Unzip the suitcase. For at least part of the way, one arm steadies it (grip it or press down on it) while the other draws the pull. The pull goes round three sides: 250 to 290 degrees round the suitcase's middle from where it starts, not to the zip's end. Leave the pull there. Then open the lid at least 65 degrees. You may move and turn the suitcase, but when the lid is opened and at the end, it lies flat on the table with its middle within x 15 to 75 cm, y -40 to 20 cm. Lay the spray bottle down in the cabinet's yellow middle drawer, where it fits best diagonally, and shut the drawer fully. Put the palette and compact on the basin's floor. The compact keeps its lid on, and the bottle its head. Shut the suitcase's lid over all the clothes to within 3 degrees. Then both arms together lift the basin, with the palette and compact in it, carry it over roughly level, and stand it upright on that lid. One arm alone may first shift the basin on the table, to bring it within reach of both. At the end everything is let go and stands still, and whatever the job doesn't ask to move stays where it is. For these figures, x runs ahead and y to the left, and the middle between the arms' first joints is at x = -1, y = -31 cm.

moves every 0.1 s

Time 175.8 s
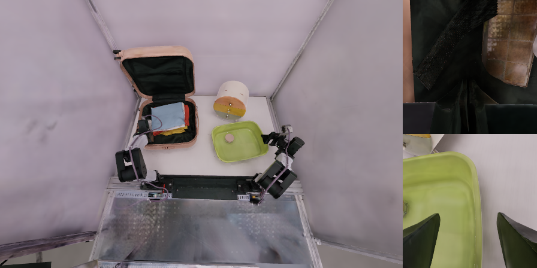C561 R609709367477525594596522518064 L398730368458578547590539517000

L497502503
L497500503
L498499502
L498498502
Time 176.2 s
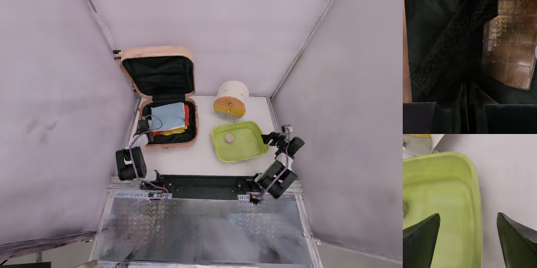C561 R609709367477525594596522518064 L398730368457578546590540516000

L499498502
L499499502
L499499502
L499499502
L499499502
L499499502
L500499502
L500499502
L500499501
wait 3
L499502505
L497506508
L497511508
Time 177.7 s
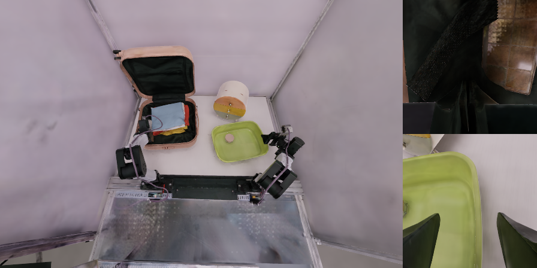C561 R609709367477525594596522518064 L397732369457578545590541516000

L498512507
L499511506
L499513503
L500513499
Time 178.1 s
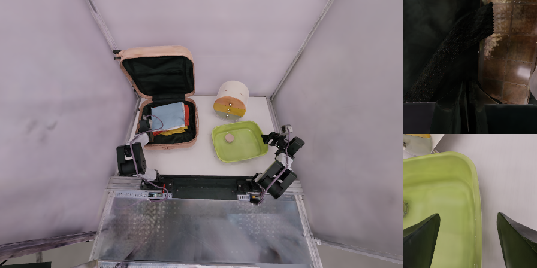C561 R609709367477525594596522518064 L397734372457576549590541517000

L500513495
L504513492497500499500
L507512490496500499500
L510512490496500499500
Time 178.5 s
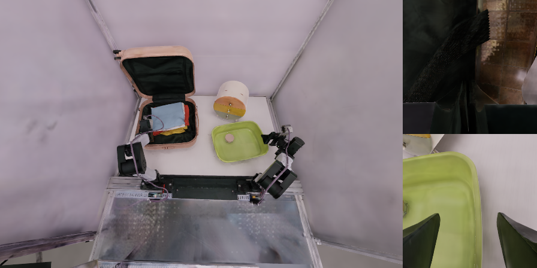C561 R609709367477525594596522518064 L398734373456575550590541517000

L511512488495499499500
L513511489496499498500
L514509490496498498500
L516508490497498497500
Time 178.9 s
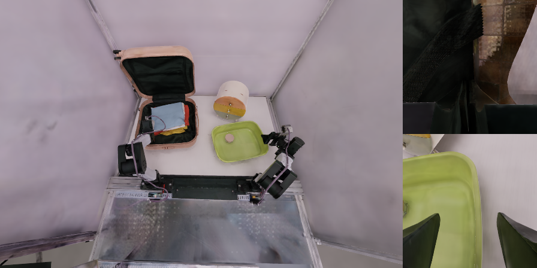C561 R609709367477525594596522518064 L399734373454574549588544517000

L519508491497499496500
L517509491497500495500
L517510491497500493500
L514502491497501492500
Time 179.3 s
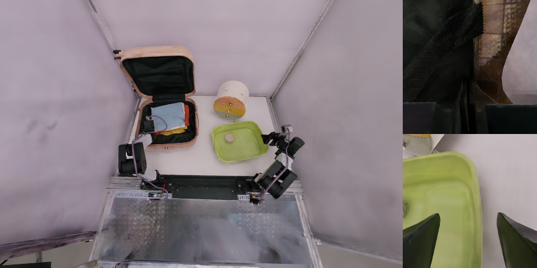C561 R609709367477525594596522518064 L400734372451573548587547519000

L512494491497501492500
L514487491497500489514
L515480493499498485508
L517480498502495480516
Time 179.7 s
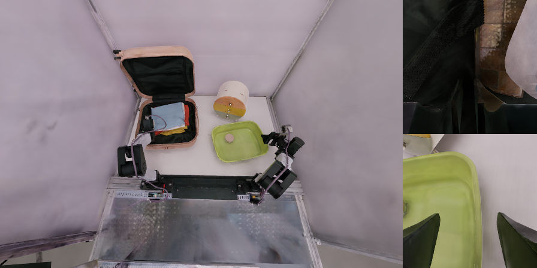C561 R609709367477525594596522518064 L401731371455576546589542518010

L521486498503493476507
L519491496502491476524
L518494496501491477518
L516493497502492480513
